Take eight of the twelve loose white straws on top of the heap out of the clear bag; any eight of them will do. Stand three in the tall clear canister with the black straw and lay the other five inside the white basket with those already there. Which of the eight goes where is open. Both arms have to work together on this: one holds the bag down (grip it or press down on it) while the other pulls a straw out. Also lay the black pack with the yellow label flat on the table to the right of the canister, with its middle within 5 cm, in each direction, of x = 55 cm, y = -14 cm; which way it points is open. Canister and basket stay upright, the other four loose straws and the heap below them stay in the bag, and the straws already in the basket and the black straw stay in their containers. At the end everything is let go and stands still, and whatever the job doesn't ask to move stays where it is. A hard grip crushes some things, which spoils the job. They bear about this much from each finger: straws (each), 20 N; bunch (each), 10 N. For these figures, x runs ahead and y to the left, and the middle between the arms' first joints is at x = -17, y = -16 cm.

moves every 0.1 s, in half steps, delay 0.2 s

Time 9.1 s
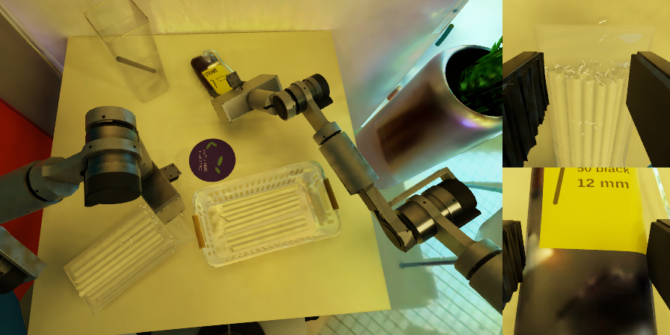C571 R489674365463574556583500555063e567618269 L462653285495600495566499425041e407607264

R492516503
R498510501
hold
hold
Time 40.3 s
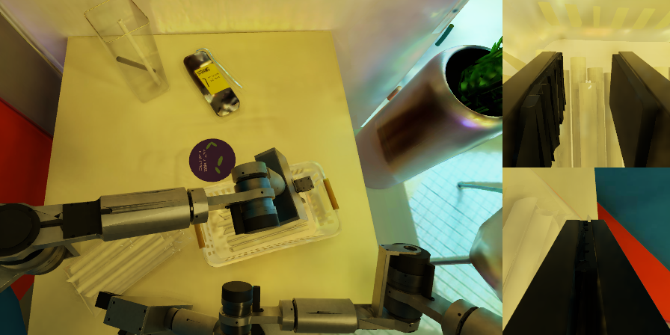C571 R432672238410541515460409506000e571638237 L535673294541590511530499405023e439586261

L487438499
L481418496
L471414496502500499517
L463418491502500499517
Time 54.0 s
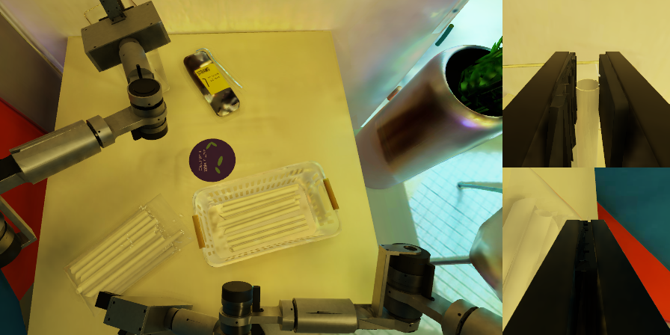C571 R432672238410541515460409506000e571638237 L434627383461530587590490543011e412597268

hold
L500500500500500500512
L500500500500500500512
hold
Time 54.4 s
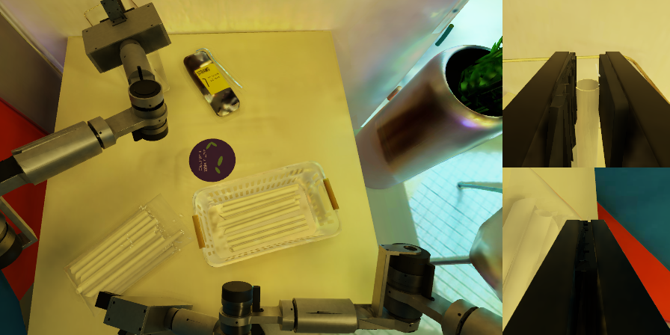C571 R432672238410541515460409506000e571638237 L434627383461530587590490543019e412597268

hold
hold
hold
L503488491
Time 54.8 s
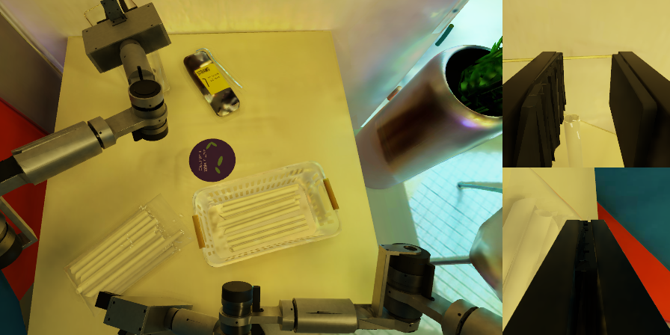C571 R432672238410541515460409506000e571638237 L434627383461530587590490543023e412597268

L508476480
L521466460496502501500
L528462441491502501500
L533474430484504501517
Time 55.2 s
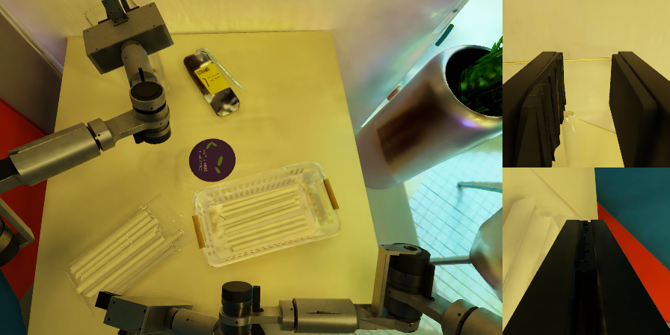C571 R432672238410541515460409506000e571638237 L437622378461530587590491543023e410597269

L534488425478506503517
L529494442482506502500
L521496462489504502500
L509498482494502502500
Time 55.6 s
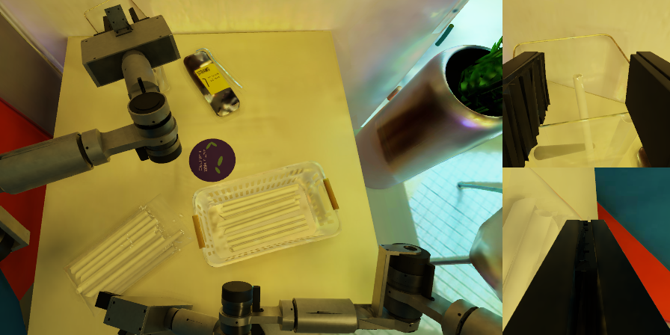C571 R432672238410541515460409506000e571638237 L444619364464541584591498540040e408597270

L502500496
hold
hold
hold
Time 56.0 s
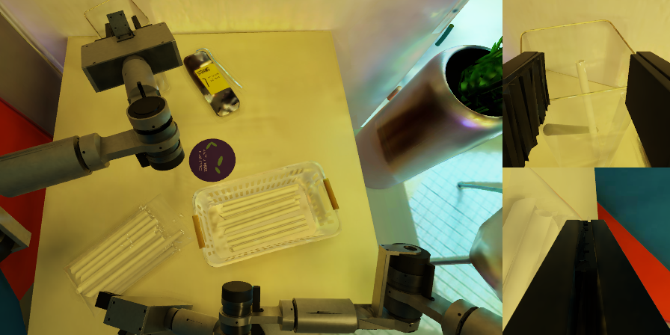C571 R432672238410541515460409506000e571638237 L444619362464543583592500540040e408597269

L501504497498500501500e502500499
L503520483488502503500e503504498
L508542466477506506500e504508495
L514558450466510506500e504514492
L519572432457514507500e506518491
L527578415451520509500e507520488
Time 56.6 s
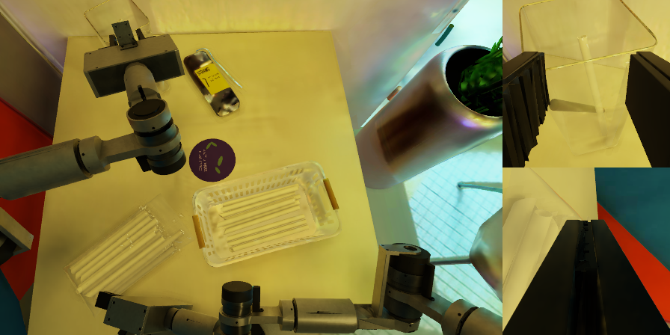C571 R432672238410541515460409506000e571638237 L446626355465554576593510535040e408598269

L532580400445526511500e507522486
L537578386441534508500e507524486
L539570375438540505500e506526484
L538558369440544504500e508526483
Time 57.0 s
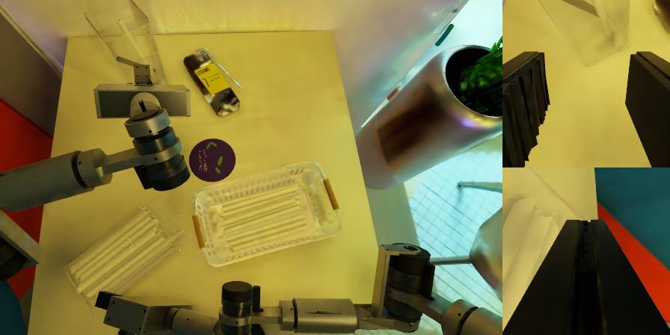C571 R432672238410541515460409506000e571638237 L452643334473579555596527508040e410603266

L539544368443550502500e508526483
L534532371447552499500e508524483
L530520379452552496500e508522483
L525510390458550494500e508520483
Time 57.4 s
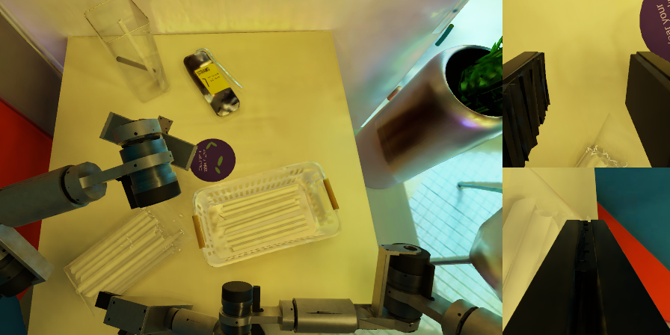C571 R432672238410541515460409506000e571638237 L460653306486596524589523461040e411608262

L519502406464544493500e507518486
L514498423471538493500e506514487
L509496446479528494500e503510491
L503498469491516497500e501506494
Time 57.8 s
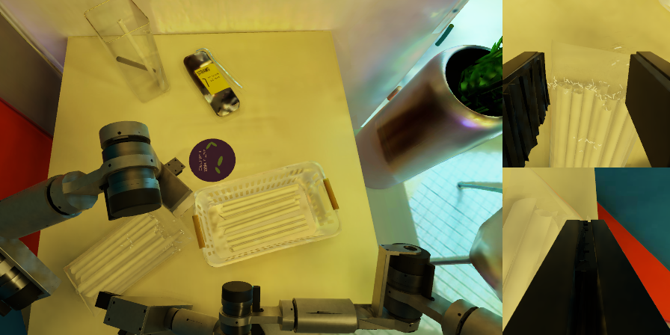C571 R432672238410541515460409506000e571638237 L464654285494600500571504429040e412611259

L502498489496506498500e499502498
hold
hold
hold
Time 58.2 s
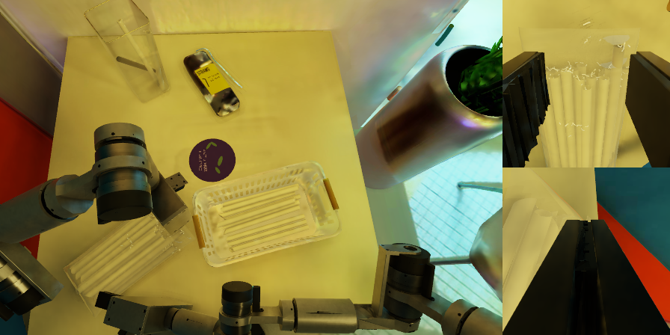C571 R432672238410541515460409506000e571638237 L464653281496600495566499425040e412613258

hold
L496516498500500500481
L494532494500500500481
L488554489500500500494
L483570485e454518492
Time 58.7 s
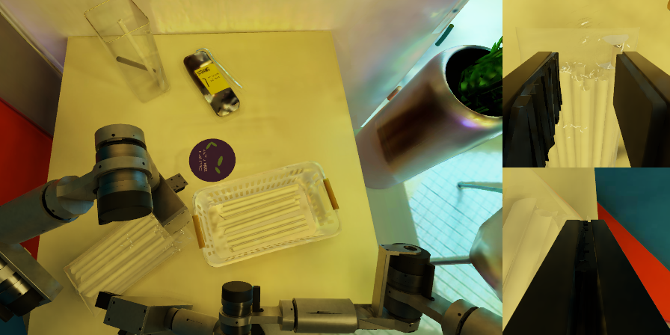C571 R432672238410541515460409506000e571638237 L464656280496600495565499424022e410614257

L481574482e451514494
L477572487
L481554486
L483536485
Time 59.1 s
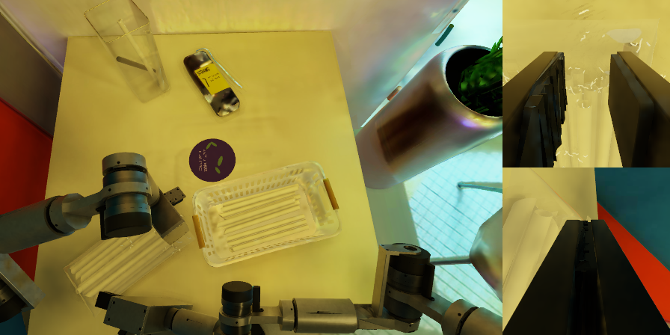C571 R432672238410541515460409506000e571638237 L461671277497600495565499424022e403618255

L488522489e477500501
L489516491e478494507
L491508497
L496502498
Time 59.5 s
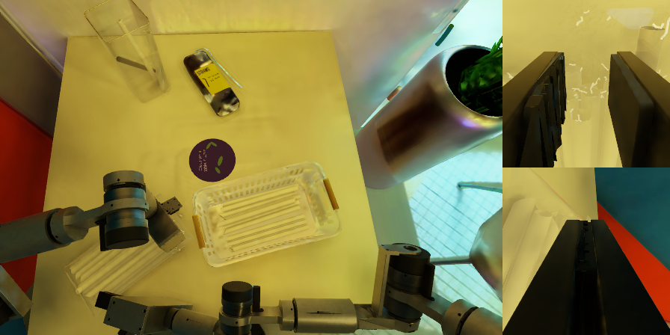C571 R432672238410541515460409506000e571638237 L458677275496600495565499424022e399620253

hold
hold
hold
L496500498
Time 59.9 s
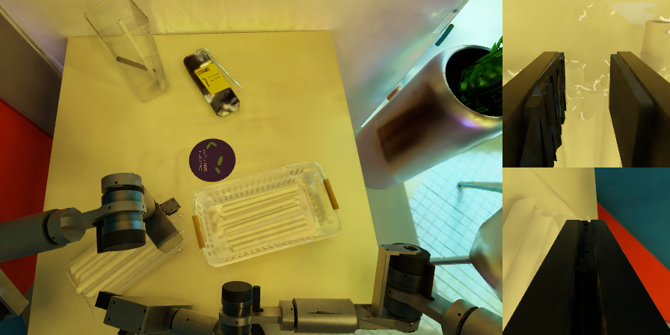C571 R432672238410541515460409506000e571638237 L458677275496600495565499424022e397620253

L491500494
L487502492
L487502492
L489500491e484496506
L492500491e486494507
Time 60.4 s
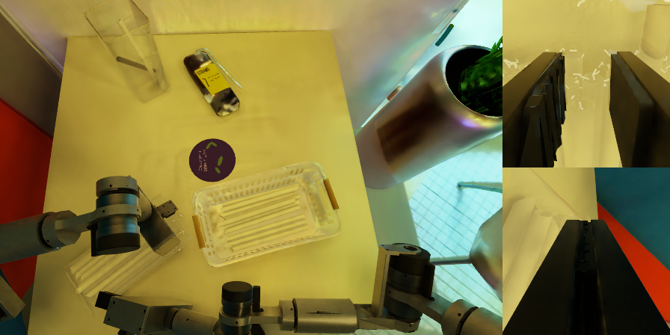C571 R432672238410541515460409506000e571638237 L456677273496600495565499424022e396621252

L494504494
L497506499
L498506501
L500506500
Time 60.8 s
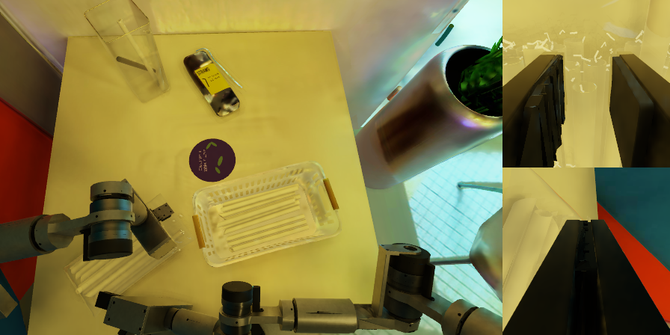C571 R432672238410541515460409506000e571638237 L455678272496600495565499424022e394620253

hold
hold
L500500500500500500488
L500500500500500500488
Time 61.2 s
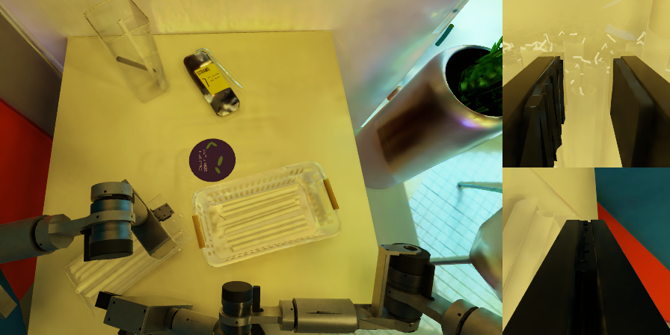C571 R432672238410541515460409506000e571638237 L455678272496600495565499424021e394620252

hold
hold
hold
hold
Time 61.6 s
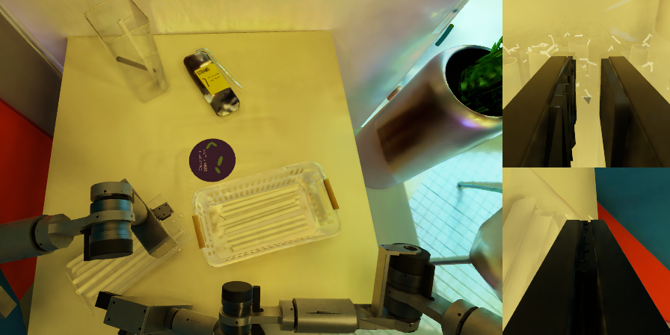C571 R432672238410541515460409506000e571638237 L455678273496600496566499425011e394620253

L502496503
L503492508
L509490518502496499500
L515490526503494498500
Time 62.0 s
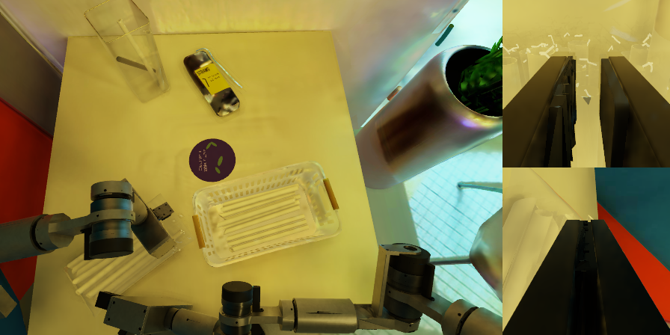C571 R432672238410541515460409506000e571638237 L455678273496600495566499425011e394620253

L521490534503492498500e510478522
L523492542503490498500e515474526
L529492548503492498500
L533492550503492498500
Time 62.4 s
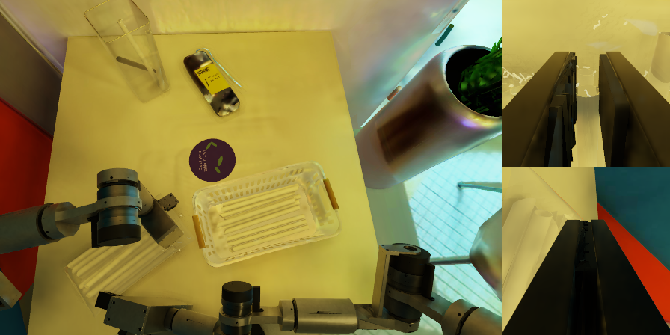C571 R432672238410541515460409506000e571638237 L459676279498600497570499428011e397617256

L543488553505492497500
L548488554505494497500
L552484559507494496500
L555478564510492493500e542454527
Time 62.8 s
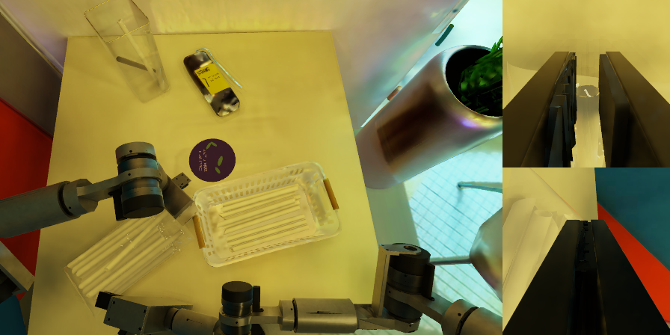C571 R432672238410541515460409506000e571638237 L467675291499600500574500432011e404611261

L552478559510494493500e537452526
L545478557509494496500
L535484542507496496500
L525488527505498497500
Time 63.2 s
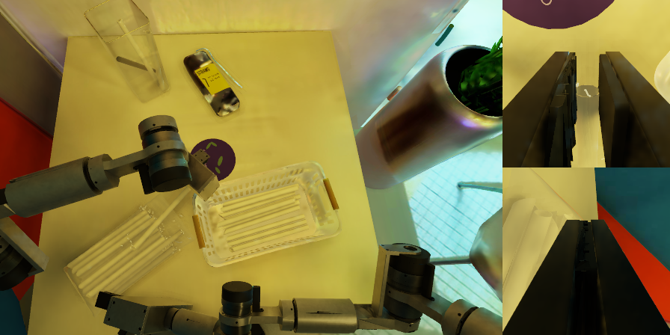C571 R432672238410541515460409506000e571638237 L477671304504600506577501437011e412604265

L513494513
L507496503e502488506
Le497490507
L498498504
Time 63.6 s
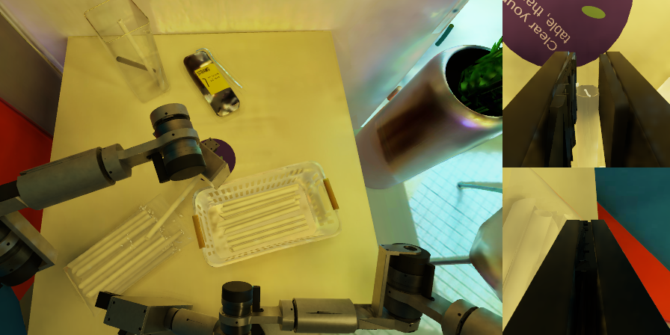C571 R432672238410541515460409506000e571638237 L481670306506600508577500437011e415601266

hold
hold
hold
L498482504505494497500
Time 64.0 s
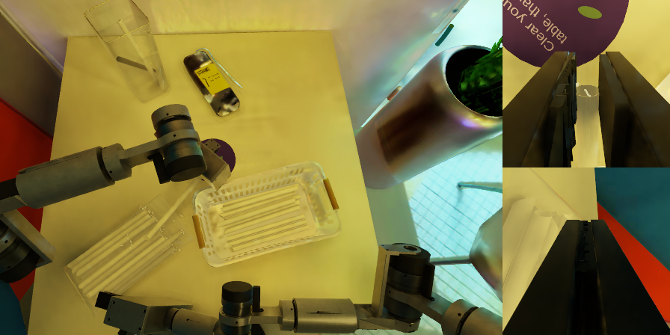C571 R432672238410541515460409506000e571638237 L481670306505600508577501437011e414600267

L494464509510490493500
L489436517521484488500
L487412523528478484500
L479390533533472481500e440490514
L474374541539468479500e447484514
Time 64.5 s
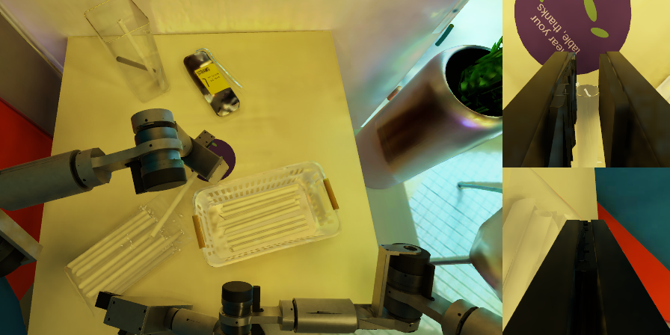C571 R432672238410541515460409506000e571638237 L480656310512597523585502447011e407599268

L464374555539468483500
L458380564536468486500
L452388575532468493500
L449396582529468497500
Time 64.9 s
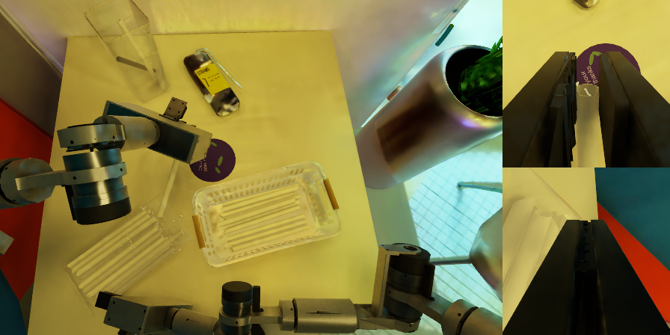C571 R432672238410541515460409506000e571638237 L472630321514584552596502471011e399595271

L448400588528470498500
L443404588526470499500
L450414577523474502500
L458428564518478502500
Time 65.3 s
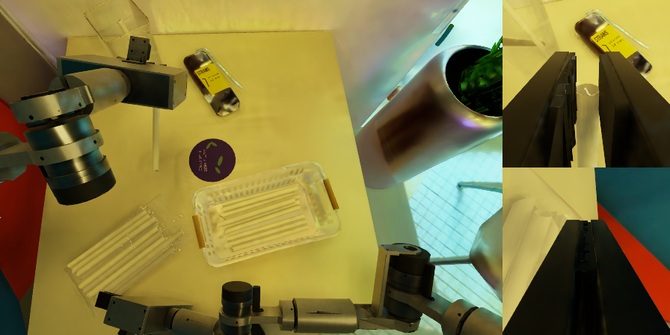C571 R432672238410541515460409506000e571638237 L461609339501571570600504495011e398587275

L471448546514484500500
L481464532509490499500
L491484516504496499500
L498496504
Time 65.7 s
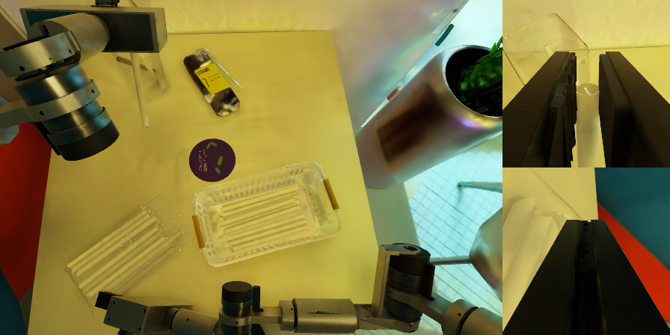C571 R432672238410541515460409506000e571638237 L453597350491564577600505508011e399581276

hold
hold
hold
hold
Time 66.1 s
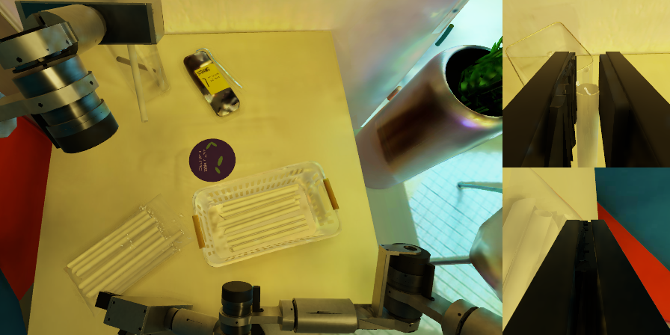C571 R432672238410541515460409506000e571638237 L453597350491563577600505508011e399579277

L492488510503496501500
L486476522506492501500
L475456538512486499500
L467442551516482499500
L456426568520476501500
L448416580523472502500
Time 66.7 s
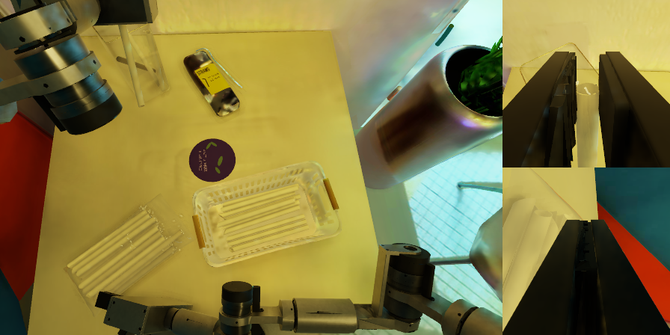C571 R432672238410541515460409506000e571638237 L448589358483557580598504518011e400575277

L446426589526476502500
L445442594524478503500
L444468600522482504500
L448486602522486504500
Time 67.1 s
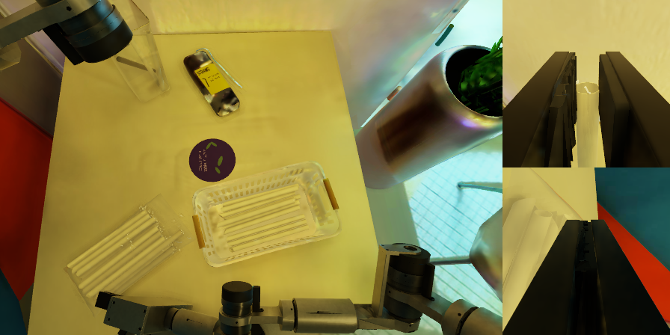C571 R432672238410541515460409506000e571638237 L436575377467542584593500537011e405568278

L462530566515490504500
L484564530508494502500
L501584504
L507588486
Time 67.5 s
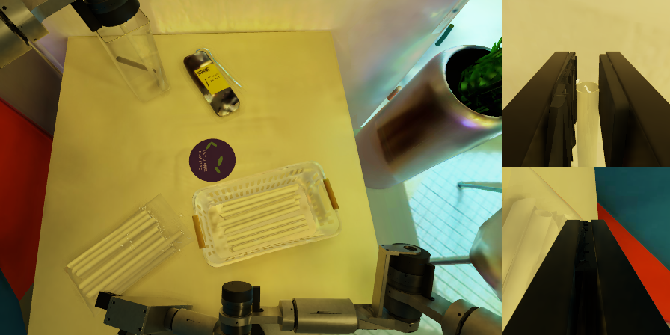C571 R432672238410541515460409506000e571638237 L429579393460531586590496543011e410570277

L511592481
L511592483
L511590483
L511590481
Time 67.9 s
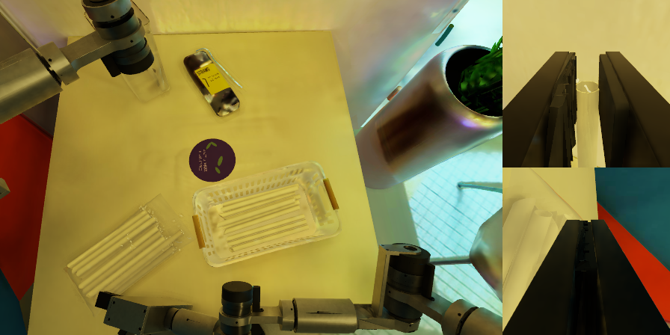C571 R432672238410541515460409506000e571638237 L431597389459530586590496544011e410580275

L511590481
L511590481
L509576484
L508562487
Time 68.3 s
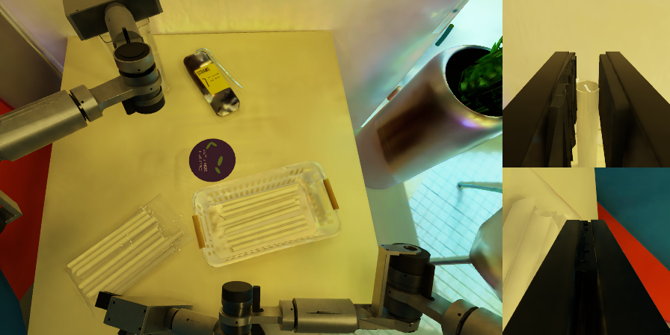C571 R432672238410541515460409506000e571638237 L433616385459530586590496544011e412589272

L505544489
L504536492
L502520496
L501506497
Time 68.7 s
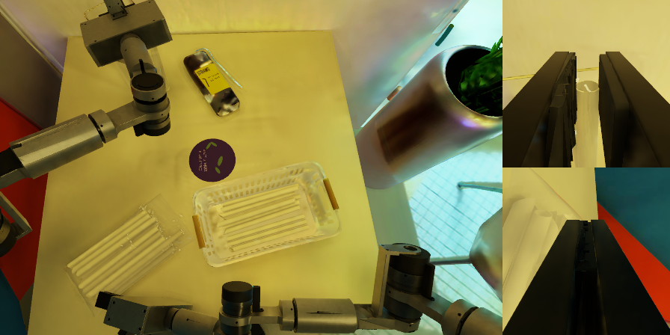C571 R432672238410541515460409506000e571638237 L434626383459531586590497544011e414593270

hold
hold
hold
hold
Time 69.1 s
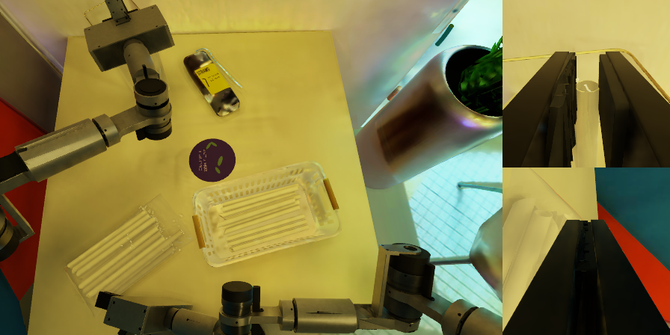C571 R432672238410541515460409506000e571638237 L435627383459531586590497544011e415594269

L500500500498500501512
L500500500500500500512
hold
hold
hold
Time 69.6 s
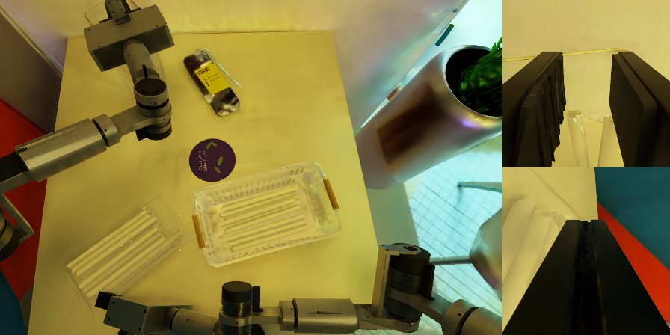C571 R432672238410541515460409506000e571638237 L435627383459531586590497544023e415594269

hold
L506488491
L508476480
L518466459496502501500
